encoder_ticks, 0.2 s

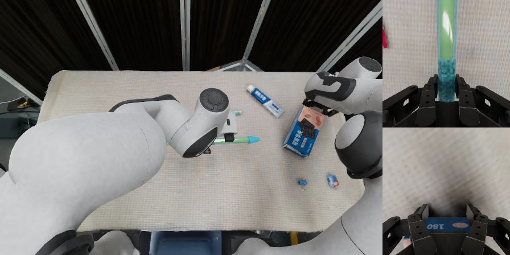R joints -26 42 -1 -100 0 142 -43, 594 -546 15, 0 -1 -100, -48 -88 1, 60. L joints -25 9 -12 -138 5 148 -2, 395 -52 111, 2 1 -100, -100 -10 -2, 25. Camera 152 -10 852, 37 1 -93, 5 -100 1
1758,2528,2037,913,2046,3665,1563,60,1760,2148,1911,474,2104,3728,2027,25

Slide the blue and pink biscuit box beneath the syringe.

1760,2424,2024,738,2073,3729,1634,60,1785,2088,1902,424,2064,3712,2182,0
